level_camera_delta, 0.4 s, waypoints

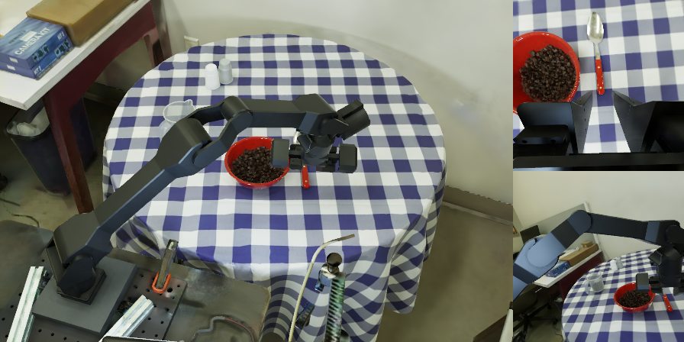R 119 821 747, -2 92 40, 100 5 -7, 29. Camera 903, 0 74 67, 100 1 0

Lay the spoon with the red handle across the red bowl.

R497565531500501500499
